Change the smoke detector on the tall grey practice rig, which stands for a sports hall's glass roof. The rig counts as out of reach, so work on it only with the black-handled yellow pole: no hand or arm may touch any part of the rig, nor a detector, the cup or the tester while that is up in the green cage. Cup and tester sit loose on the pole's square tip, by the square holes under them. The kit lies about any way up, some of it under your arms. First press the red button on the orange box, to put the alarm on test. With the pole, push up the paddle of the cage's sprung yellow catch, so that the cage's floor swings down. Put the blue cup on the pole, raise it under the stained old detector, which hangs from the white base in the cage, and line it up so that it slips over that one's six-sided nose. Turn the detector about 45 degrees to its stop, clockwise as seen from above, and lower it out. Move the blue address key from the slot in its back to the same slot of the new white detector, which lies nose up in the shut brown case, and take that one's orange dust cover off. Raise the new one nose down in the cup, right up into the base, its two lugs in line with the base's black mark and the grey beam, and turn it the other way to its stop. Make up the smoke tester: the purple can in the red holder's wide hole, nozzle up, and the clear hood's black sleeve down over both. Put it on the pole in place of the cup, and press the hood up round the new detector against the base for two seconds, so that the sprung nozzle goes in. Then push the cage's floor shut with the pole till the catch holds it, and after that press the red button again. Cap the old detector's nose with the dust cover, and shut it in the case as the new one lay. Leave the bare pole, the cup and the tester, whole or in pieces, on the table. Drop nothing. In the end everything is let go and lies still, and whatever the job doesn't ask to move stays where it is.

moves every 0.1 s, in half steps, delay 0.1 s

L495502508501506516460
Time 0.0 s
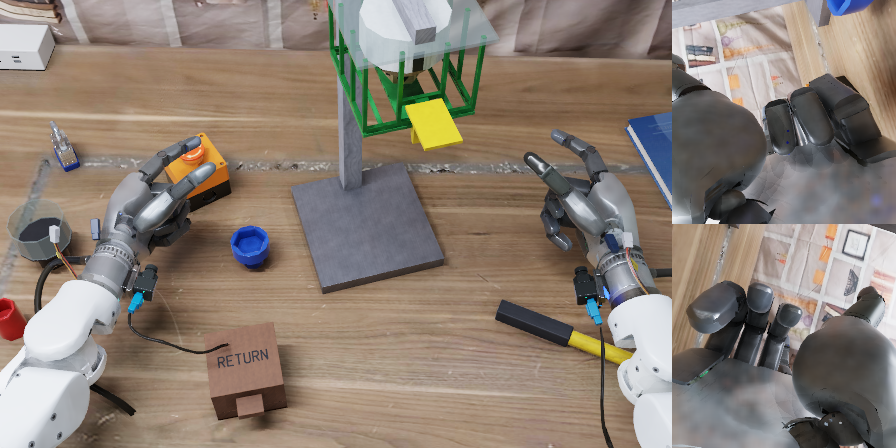C554 R561681411419488557454452425096e588659266 L461684415594496533473549583094e414657279

L493506516500510531460
L489498523501512537460
L495498522501512537460
L495498522501514537466
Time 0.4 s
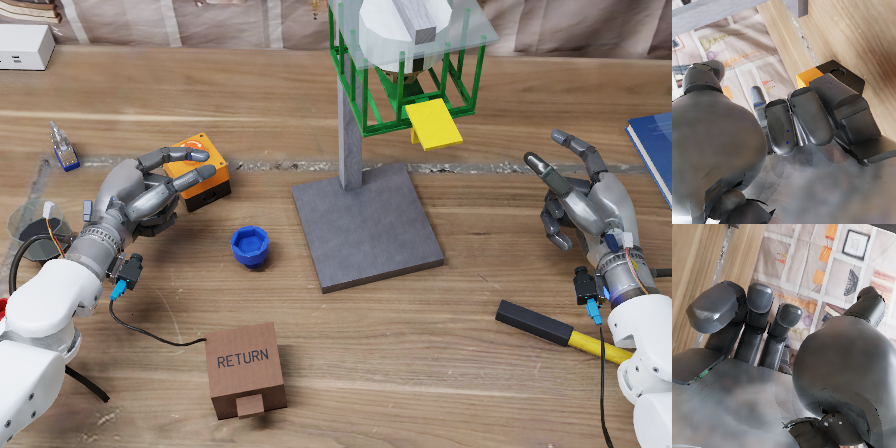C554 R561681411419488557454452425096e588659266 L459686418595517527469543584025e410653283

L496500521501514537486
L495500522501512537500
L494502520500512535500
L496500521500514535500
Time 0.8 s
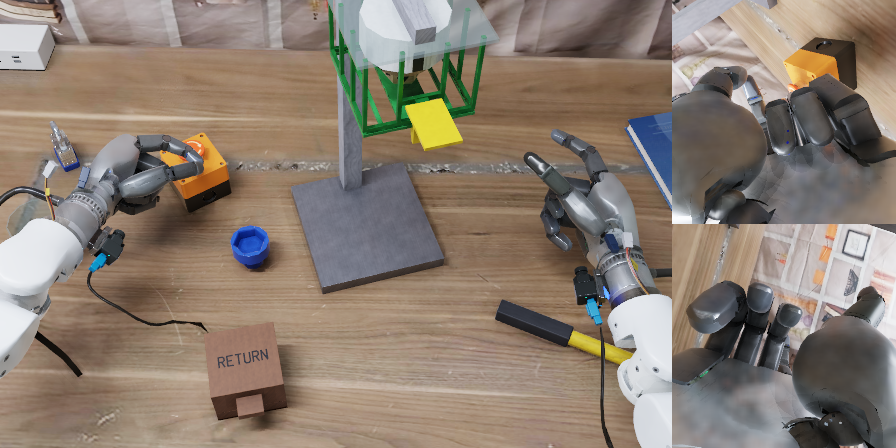C554 R561681411419488557454452425096e588659266 L457687422589542519466534588000e405647289

L495500522501514537500
L492500521501512537500
L494502520501512537500
L496500521501514537500
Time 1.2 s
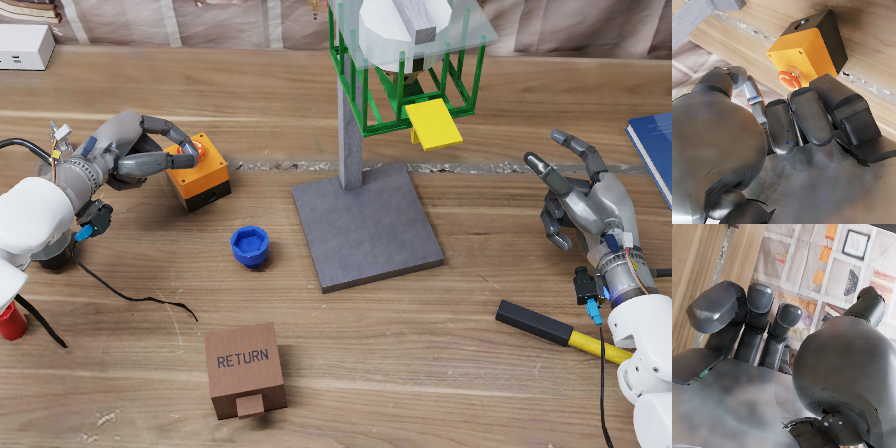C554 R561681411419488557454452425096e588659266 L456689426576564511466524591000e403641296

L498500520500514535500
L492502521500512535500
L492504521500512538500
L492502521500512538500
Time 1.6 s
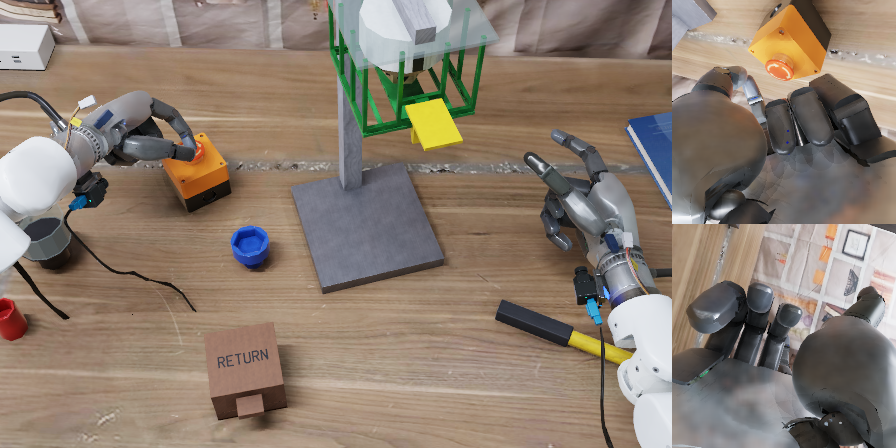C554 R561681411419488557454452425096e588659266 L454690430557582505470515594000e403635303

L494502520501512537500
L494504520500512535500
L495506519499512536500
L496502521499510533500
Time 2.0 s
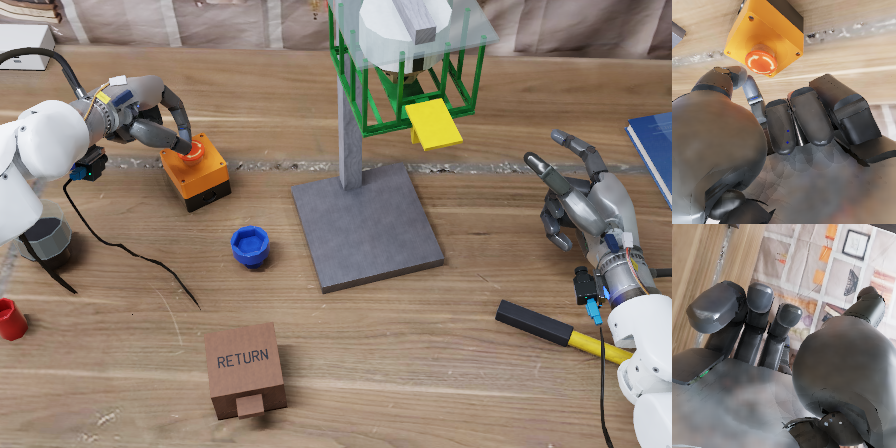C554 R561681411419488557454452425096e588659266 L452691434532595501476507597000e405629309

L499500517501510528500
L498502513500508523500
L497504511499508522500
L498504513500508523500
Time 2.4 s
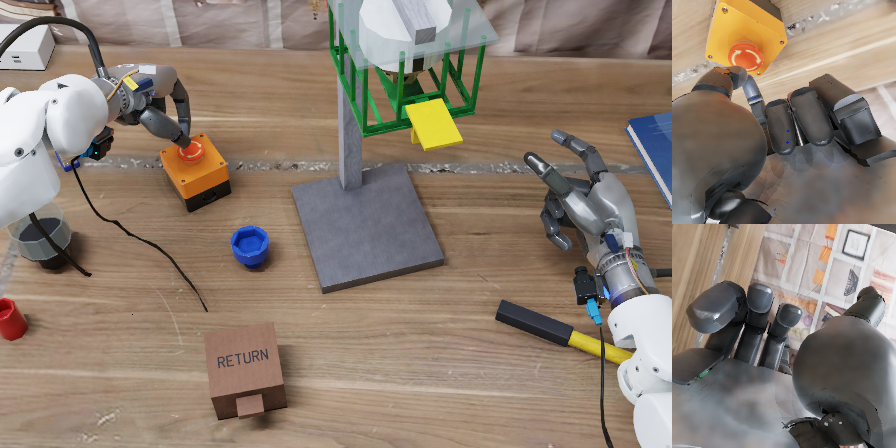C554 R561681411419488557454452425096e588659266 L451692436515599500480503598000e408626314

L497504514500508523500
L500502507499504514500
hold
hold
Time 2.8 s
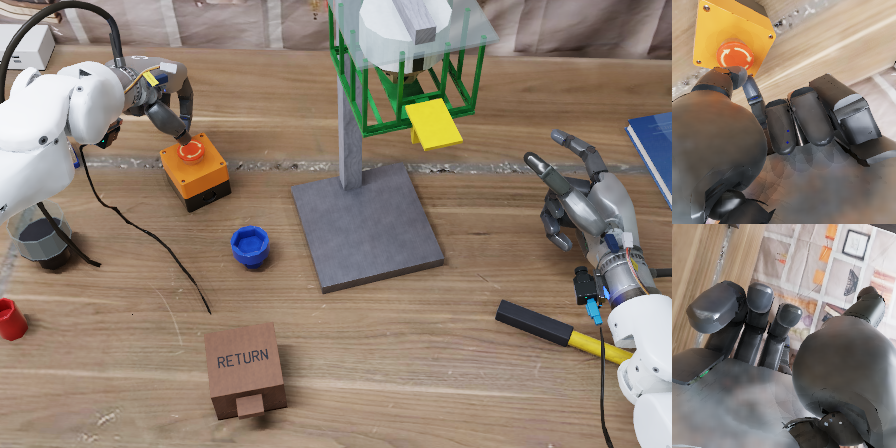C554 R561681411419488557454452425096e588659266 L451693439500600500485500599000e411624318

hold
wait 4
L507506500501502497500
L511512503
L506520501
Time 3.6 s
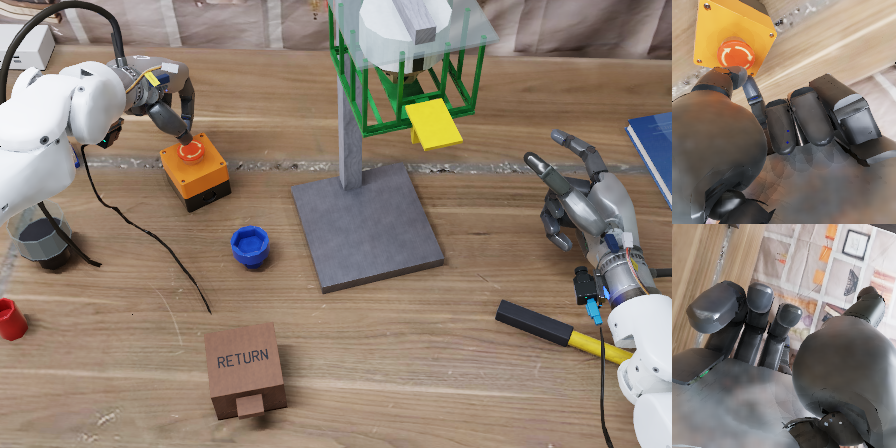C554 R561681411419488557454452425096e588659266 L452693439500600500486500599000e411624318

L499522498
L496522498
L496522498
L498522497
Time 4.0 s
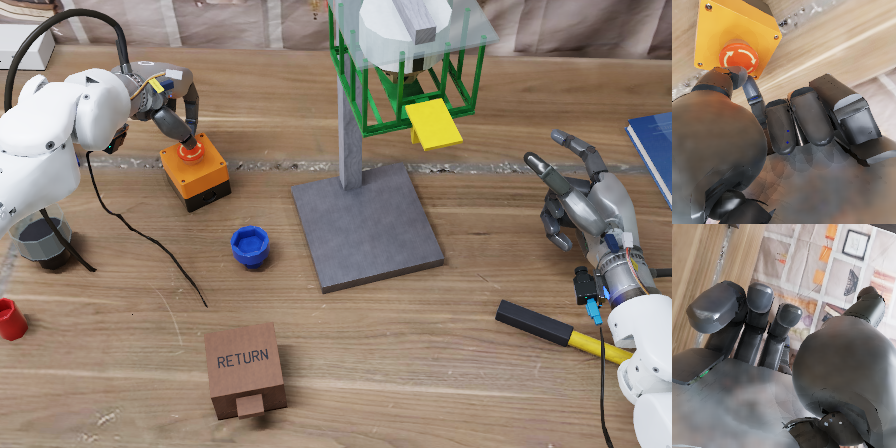C554 R561681411419488557454452425096e588659266 L452696439501600500486500599000e413624318

L496522498
L496518498
L496512498
L498508497
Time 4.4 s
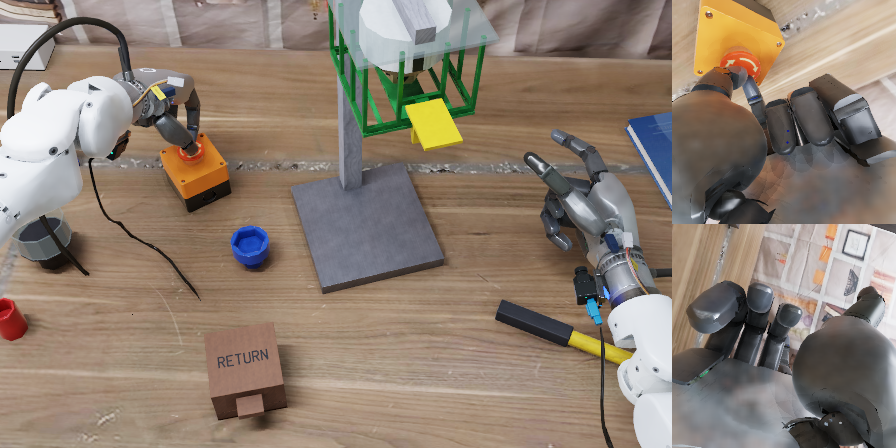C554 R561681411419488557454452425096e588659266 L452698439501600500486500599000e414625319

L498506497
L498506497
L498506497
L498506497
L499506498
L499504498
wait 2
L499506498
L499510498
L500508500
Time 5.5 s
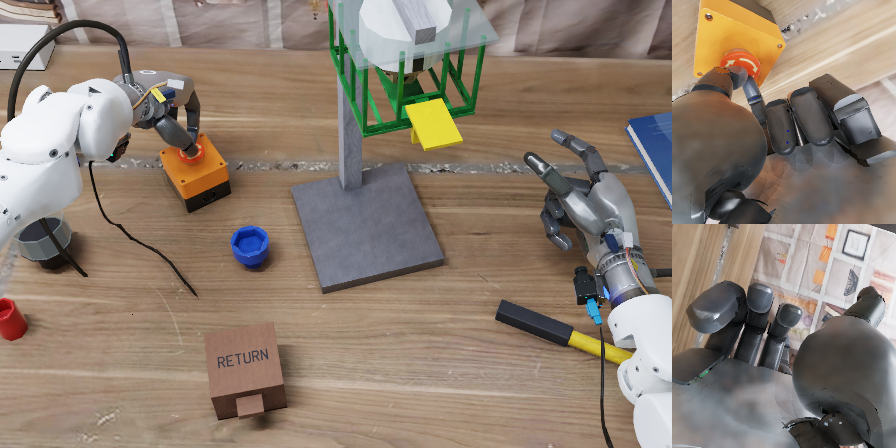C554 R561681411419488557454452425096e588659266 L452699439501600500486500599000e414625319

L500506500
hold
hold
hold
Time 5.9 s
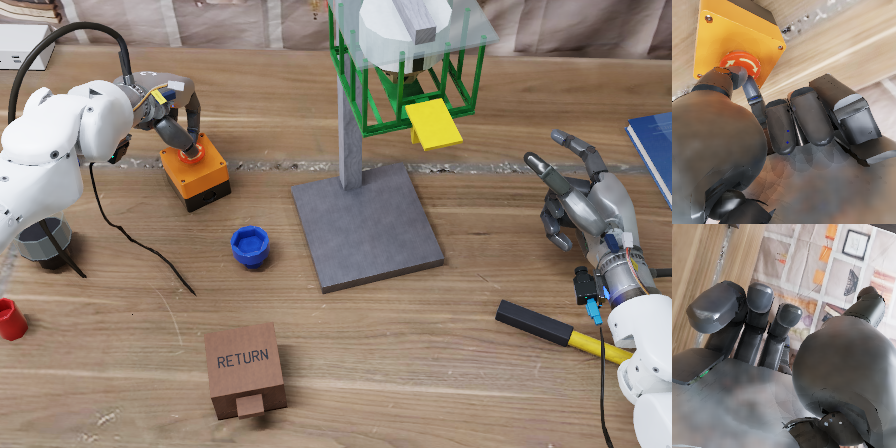C554 R561681411419488557454452425096e589658265 L452699439501600501486500599000e415626319

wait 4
L499504498
hold
hold
hold
R503510486496496486460 L499496498
R505518474493490469460 L499490498
R508522467491488463480 L499478498
R507524465491488463494 L501466502
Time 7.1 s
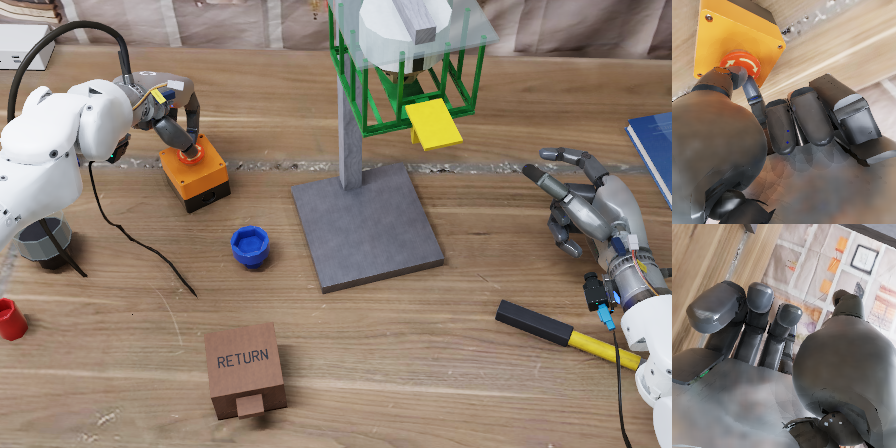C554 R562683408416501554451456425053e594656263 L452699439501600500486500599000e414625318

R504524465491488463500 L502448503
R506524464491490463500 L504430507
R504522465491490463500 L506442513
R503524463490488464500 L507466512
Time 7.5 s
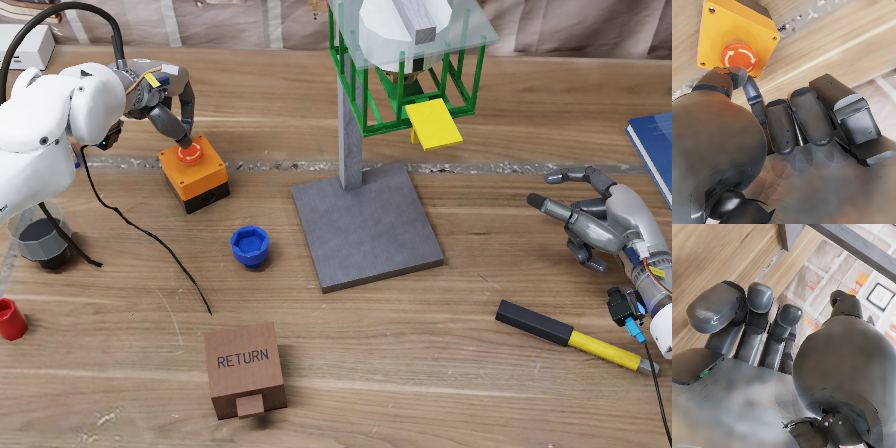C554 R564687401416527547446465424049e603650259 L451692438500600499485501599000e411623318

R504524465492488465500 L504486507
R504524465491488463500 L503488505
R503522467492488468500 L503488505
R501516471494490471500 L503488505
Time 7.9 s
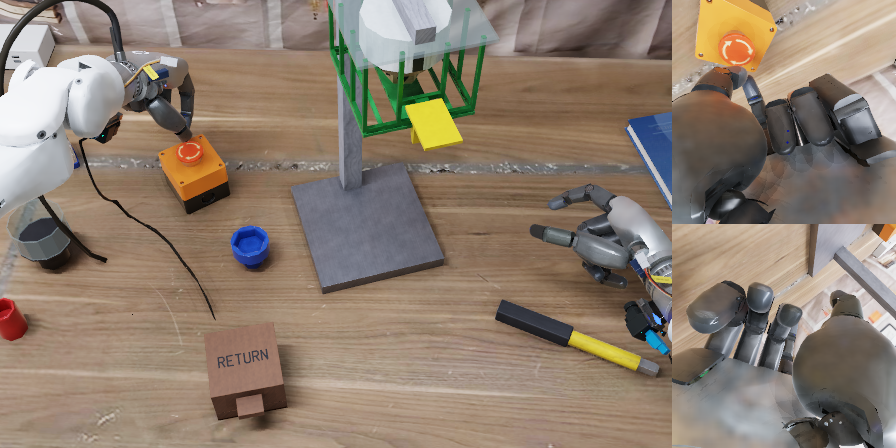C554 R565692395423550538444474421049e611643256 L451690438500600499485501599000e410623318

R501520471492490472500 L503488505
R501520471492490472500 L500492504
R502518473492490472500 L499496503
R500516474494490471500
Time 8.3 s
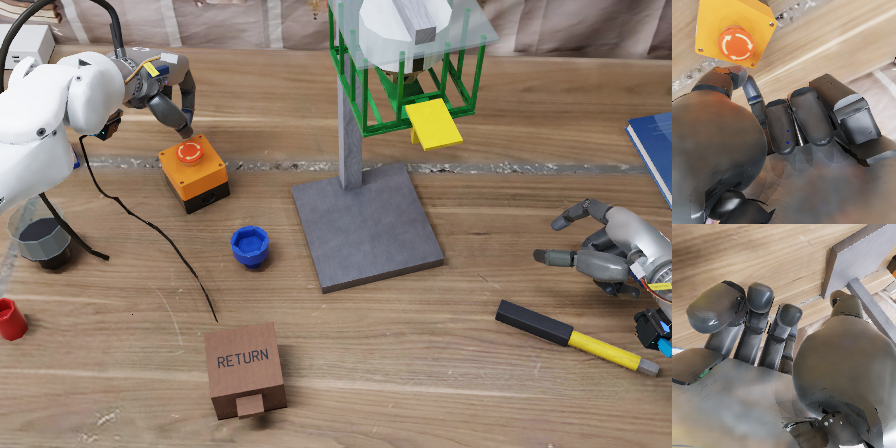C554 R566696389433567530445481419049e615637256 L452689439501600500486500599000e410623318

R500516474494490471500
R499516472492492472500
R502516473492492472500
R500516474495490473500
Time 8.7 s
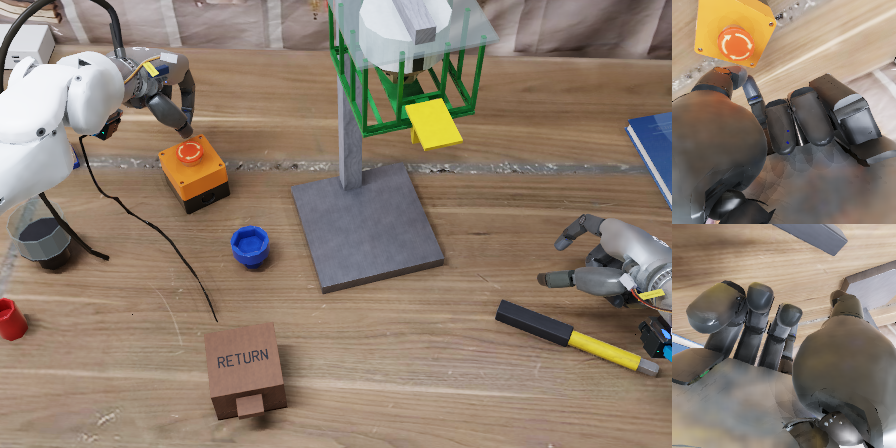C554 R567700384447581523447489416049e618632256 L452689439501600500486500599000e410623318

R500516474495490473500
R499518472492490472500
R497510483495494484500
R496506486496494486500
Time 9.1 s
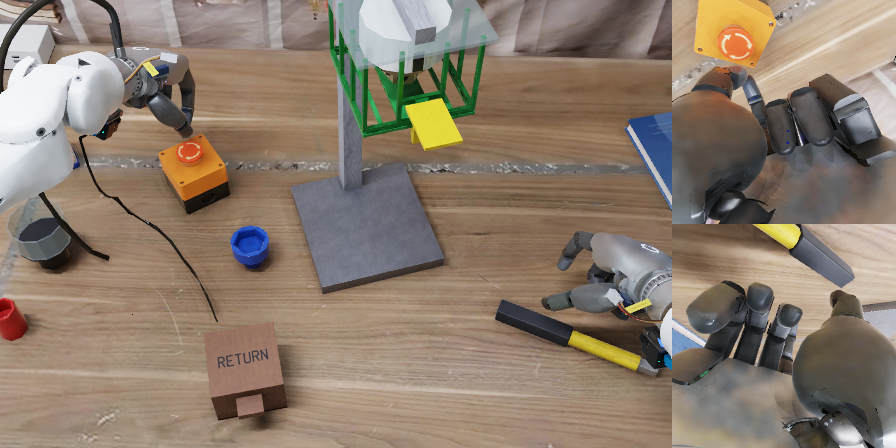C554 R568703379462591516450495413049e620629258 L452689439501600500486500599000e410623318

R502510485496494482500
R499510484495494484500
R498506489498496492500
R500506493498498492500e496508498
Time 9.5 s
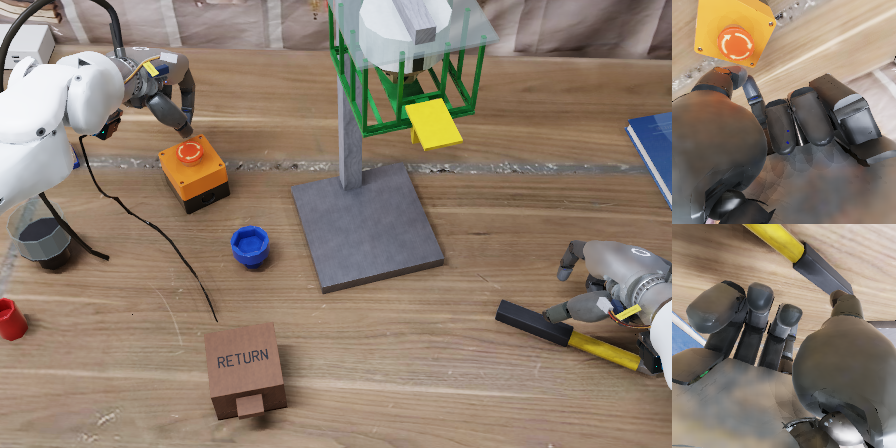C554 R568705376471595512453497412049e620629259 L452689439501600500486500599000e410623318

R504508491497498488500e496510500
R497508488497496488500
R496508486497496488500
R496506490498496492500
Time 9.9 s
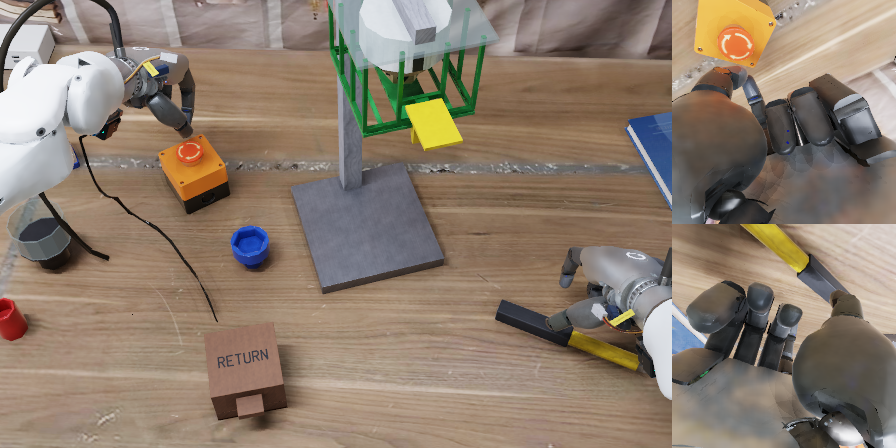C554 R569706374479597510455500411049e619629259 L452689439501600500486500599000e410623318

R497504495
hold
hold
hold
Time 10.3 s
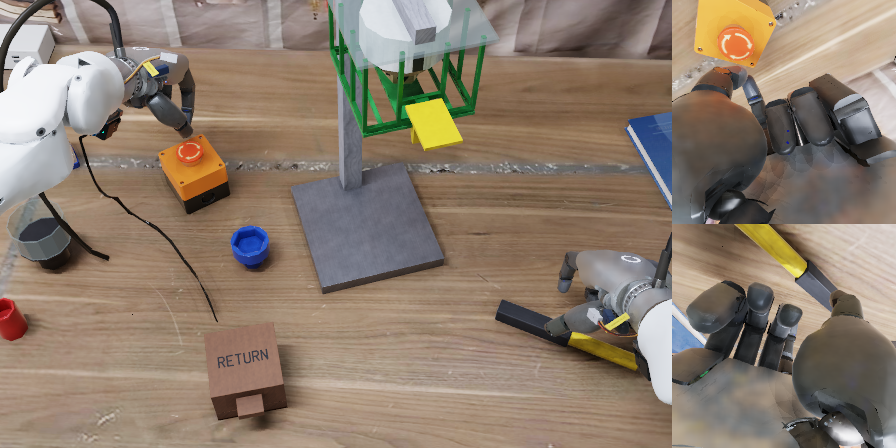C554 R568707373481598509456500410049e619630260 L452689439501600500486500599000e410623318

R494510499
R492520498
R489528497
R489528497
R490526499
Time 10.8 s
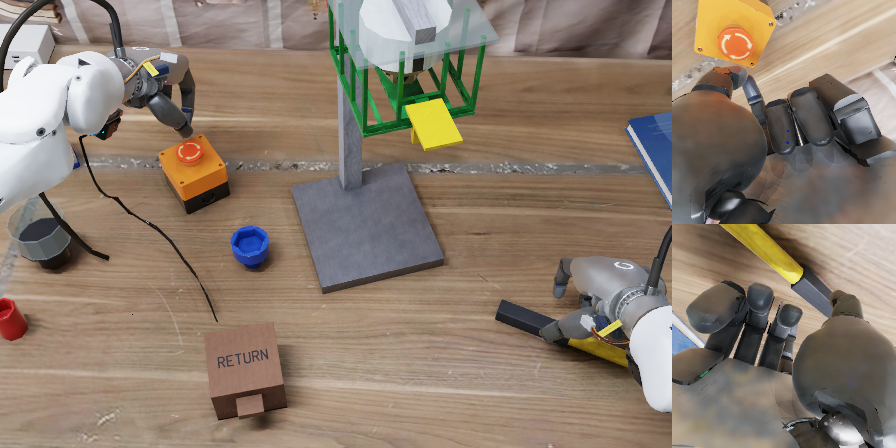C554 R567711373482598509456500410049e618632260 L452689439501600500486500599000e410623318

R491522501
R494518501
R497510502
R498510501
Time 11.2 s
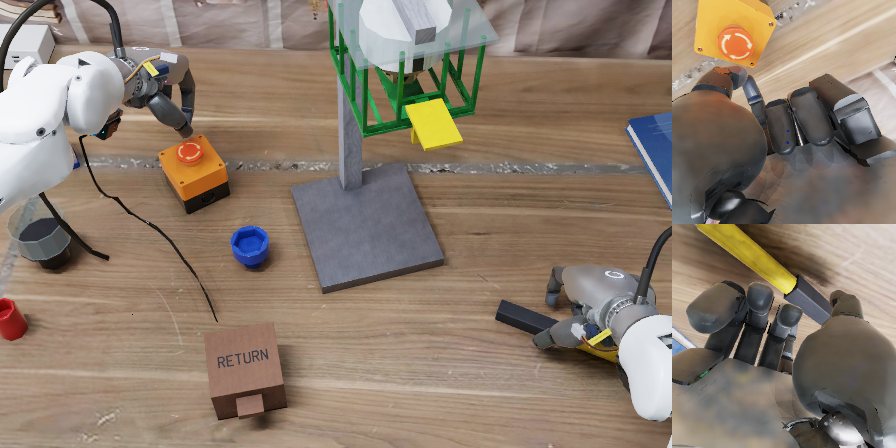C554 R566715373481598509456500410049e616634261 L452689439501600500486500599000e410623318

R498512504
R497516502
R496514500
R497508499
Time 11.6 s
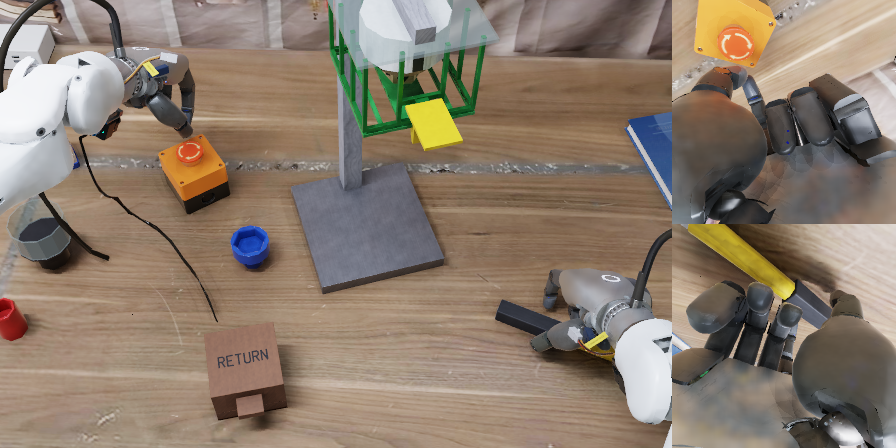C554 R566717373481598509456500410049e616635261 L452689439501600500486500599000e410623318

R498504501
hold
hold
hold
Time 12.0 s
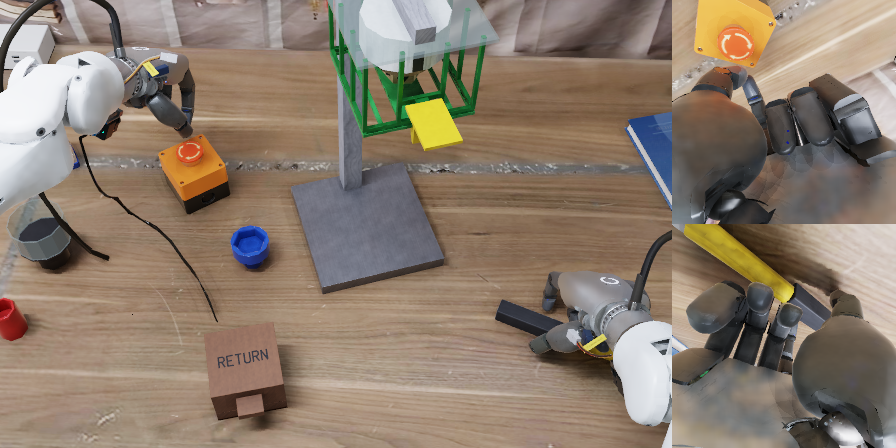C554 R565718373481598509456500410049e615636261 L452689439501600500486500599000e410623318

hold
R498500501501500502460
R498500501501500502460
R501500497500500500483
R501500497500500500484
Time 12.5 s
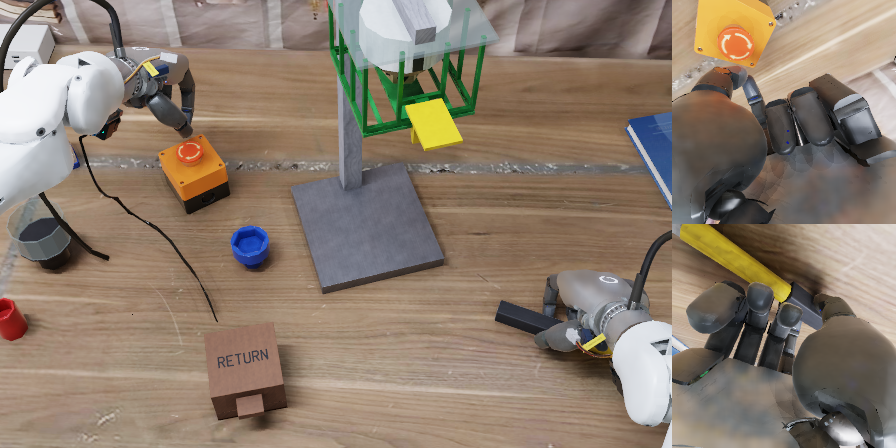C554 R565718374481598510456500410019e615636261 L452689439501600500486500599000e410623318

R502502499500500500484
R500480500
R500460500
R500444504
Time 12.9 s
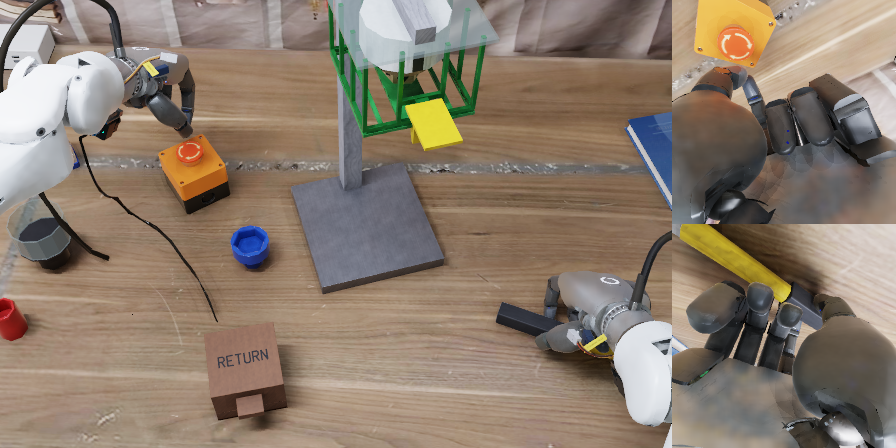C554 R565716373481598509456499410019e616635261 L452689439501600500486500599000e410623318

R500442507
R500456507
R499472506
R491478501508488490490
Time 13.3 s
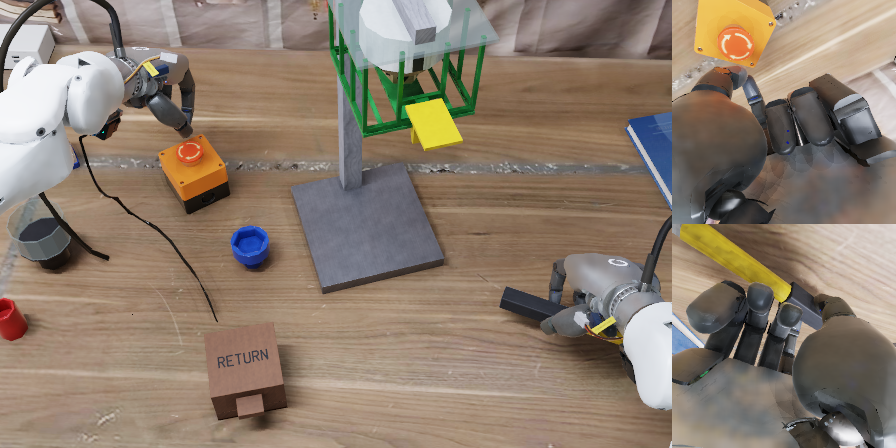C554 R565708373481598509456500410019e618631261 L452689439501600500486500599000e410623318

R481474500516478481490
R472474496519474477490
R470478493517474478490
R470480493517474478490
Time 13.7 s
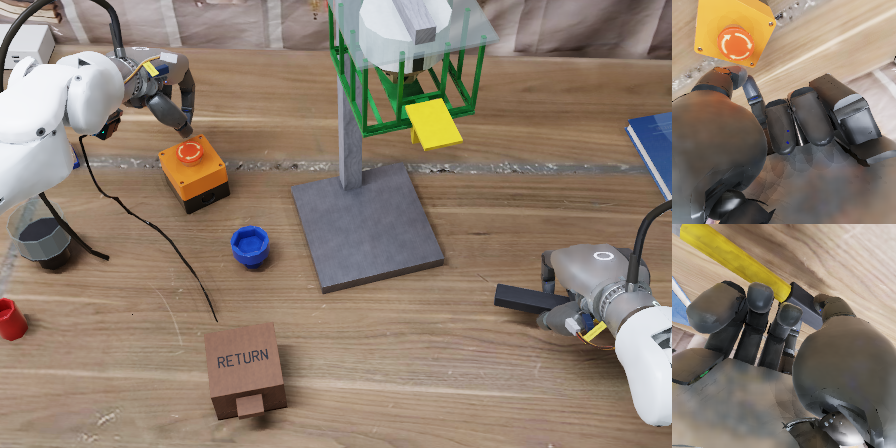C554 R562703373493598518470515406019e619629260 L452689439501600500486500599000e410623318

R472480493517472478490
R471480492517472478490
R475478494519474477490e503498489
R472480493517474478490e503500489
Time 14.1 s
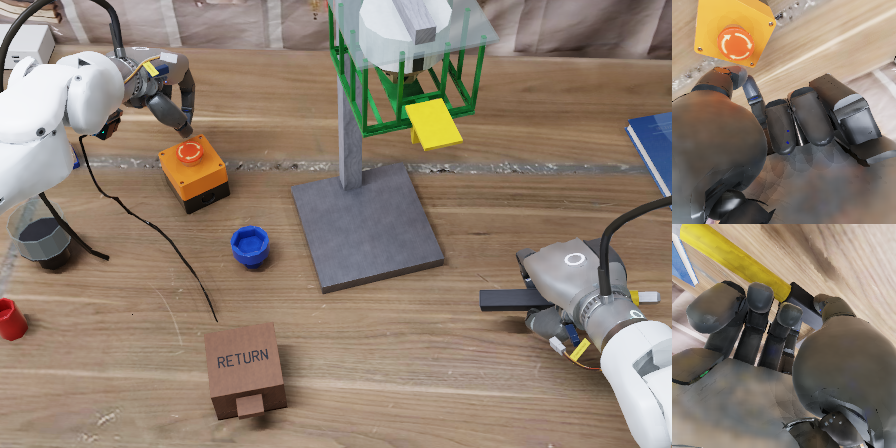C554 R557699373505595531493531405019e621627260 L452689439501600500486500599000e410623318

R474482492515474479490
R475480494517474478490
R475478494519474477490
R474478495519474477490
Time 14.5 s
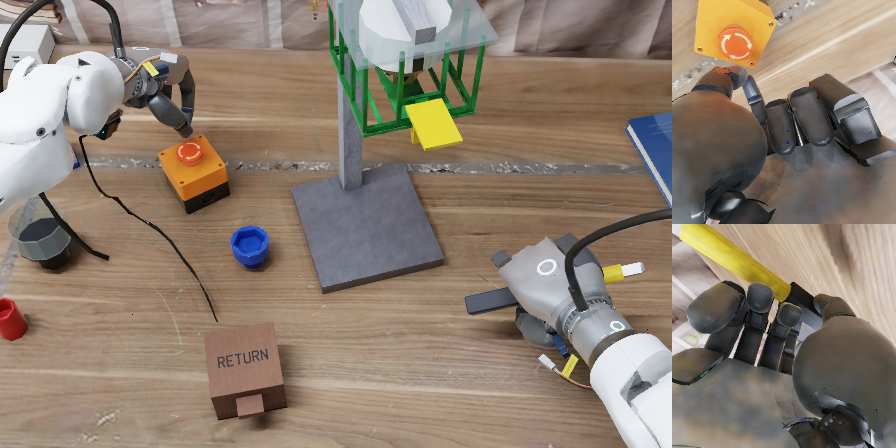C554 R552694372513589544516542411019e621626258 L452689439501600500486500599000e410623318

R475478494517474478490
R475478494518474480490
R476476496520474478490
R476478496519474477490
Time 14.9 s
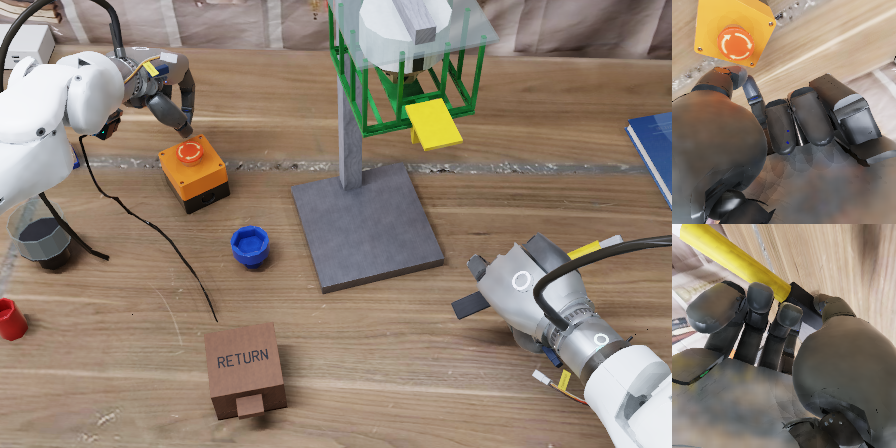C554 R547690370518579558540548422019e622624258 L452689439501600500486500599000e410623318

R476478496517476478490
R477476498517476478490e501498494
R475476497519474477490e502498492
R477474498519474477490
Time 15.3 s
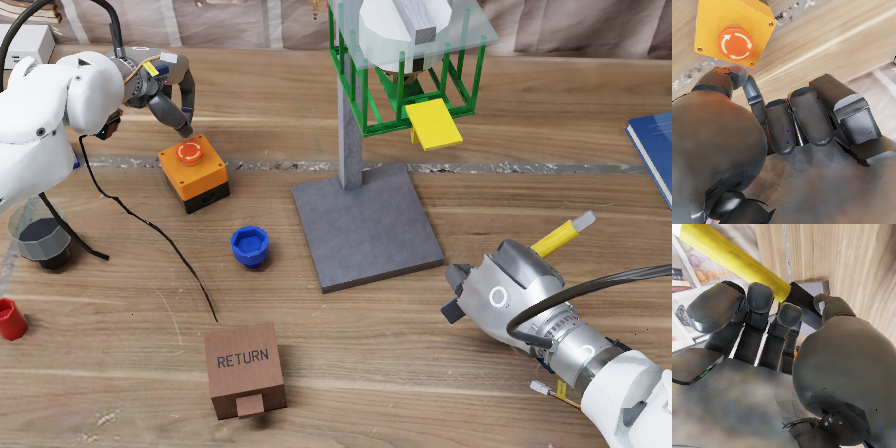C554 R542686369518568571561549438019e623622257 L452689439501600500486500599000e410623318

R477476498517474478490
R478474499519474477490
R477472500520474478490
R476472499520474478490
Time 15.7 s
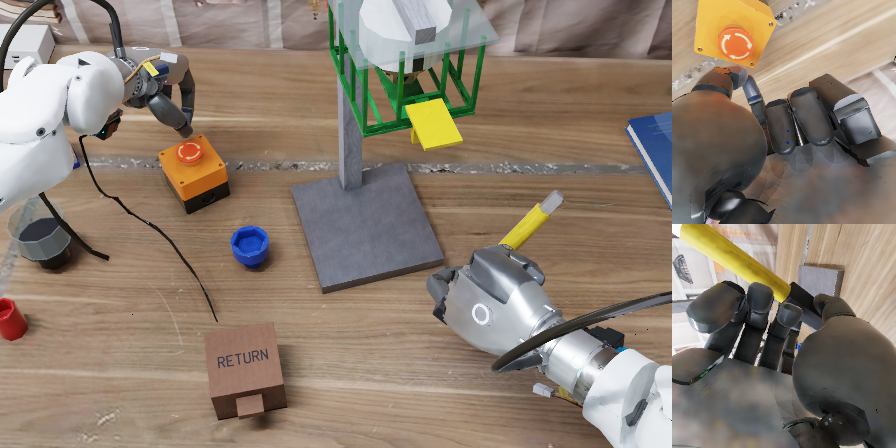C554 R537682368514555582579544457019e624620258 L452689439501600500486500599000e410623318

R477472500519476477490
R477472500519476477490
R476470499520474478490e500498500
R476472499520474478490e501500497
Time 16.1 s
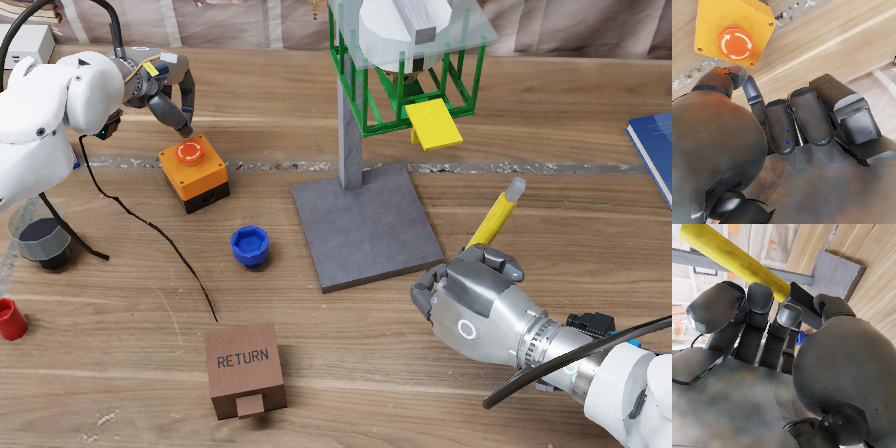C554 R533678368506542590592533478019e624618259 L452689439501600500486500599000e410623318

R477472500519474477490
R476470499519474477490
R477466500520474478490
R477458500520474478490
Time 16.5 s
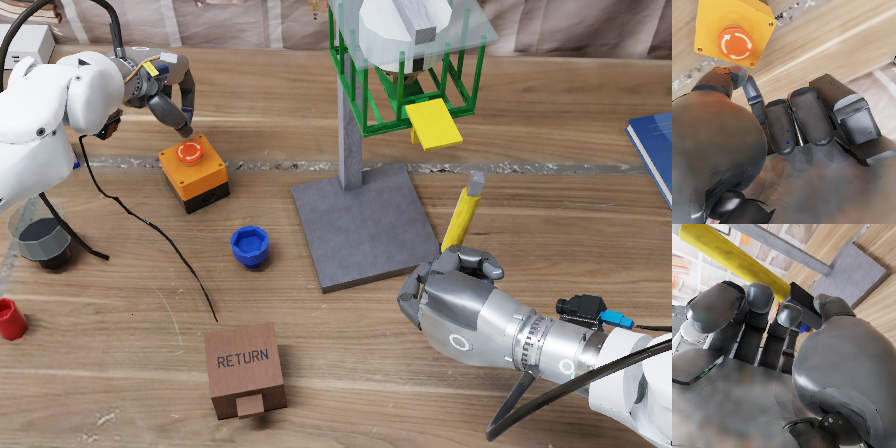C554 R528673367495530595598519500019e624617259 L452689439501600500486500599000e410623318

R477450500520476478490
R483426503515484486490e506478501
R490410504507492493490e508468498
R495436503505496497490
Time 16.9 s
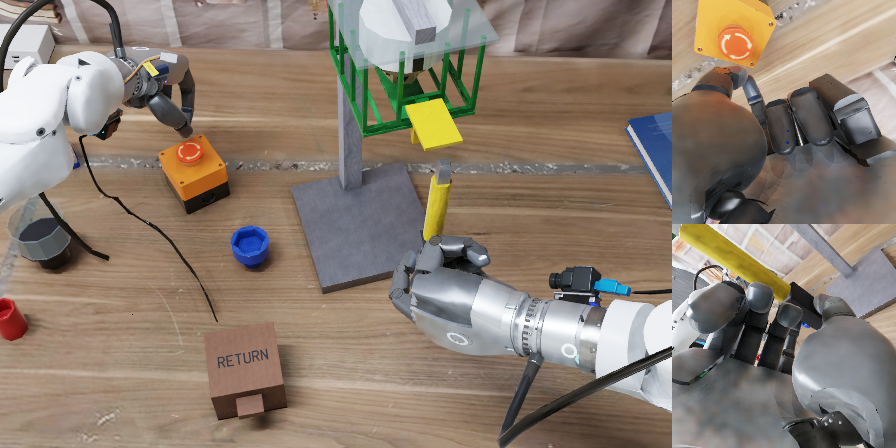C554 R524666366485523596599506514019e625614261 L452689439501600500486500599000e410623318

R498472501
R500496500
hold
hold
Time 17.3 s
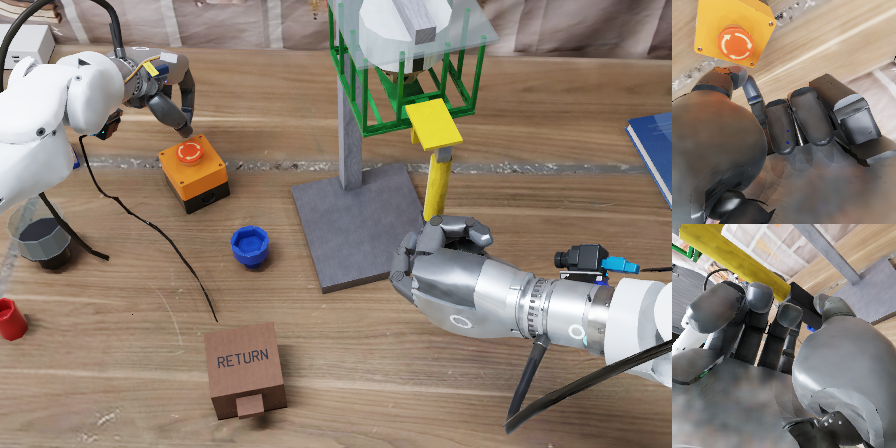C554 R524658367484521596599505516019e626611261 L452689439501600500486500599000e410623318

R497496499
R497496499
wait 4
R499492498500498500490
R499486498500494500490
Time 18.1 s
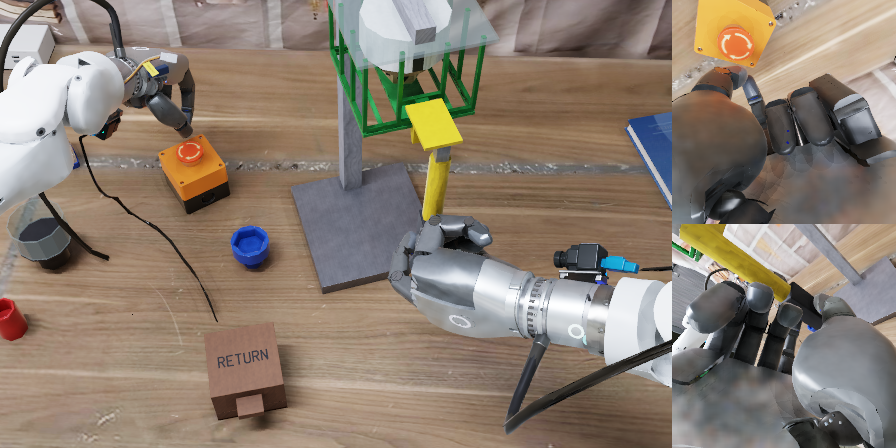C554 R524657366483521596599505516019e626611261 L452689439501600500486500599000e410623318

R500482500501492497490
R501480502501494497490
R501478502501494497490
R500480500499494498490e498508497
